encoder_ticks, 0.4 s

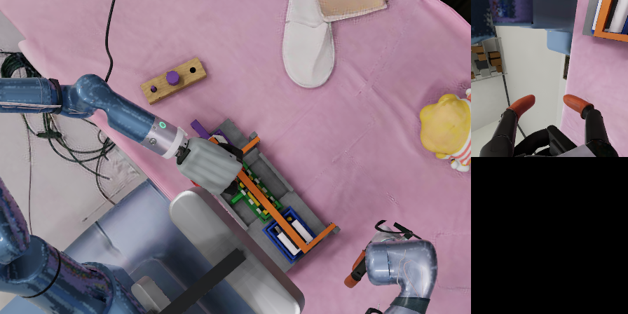R joints 75 -72 54 -72 86 83 -138, 354 -169 209, -76 -20 -62, 63 5 -78, 40, tips 28 99 120, 23 132 140, 4 69 73, -14 77 68, -33 79 67. L joints -17 -83 -47 -91 24 -32 145, 318 139 114, 34 3 -94, 8 -100 0, 44, tips -17 89 124, -3 127 151, 7 71 81, 25 77 72, 45 80 77. Camera 223 -9 1374, 10 11 -99, 74 -67 0
2902,1229,2658,1227,3025,2996,481,40,28,99,120,23,132,140,4,69,73,-14,77,68,-33,79,67,1856,1104,1515,1007,2318,1684,3700,44,-17,89,124,-3,127,151,7,71,81,25,77,72,45,80,77

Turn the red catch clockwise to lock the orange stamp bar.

2902,1229,2658,1227,3025,2996,481,45,28,99,120,23,131,140,4,69,73,-14,77,67,-33,79,67,1851,1129,1521,982,2322,1675,3696,73,-17,85,128,-3,133,151,7,71,81,25,77,72,45,80,77
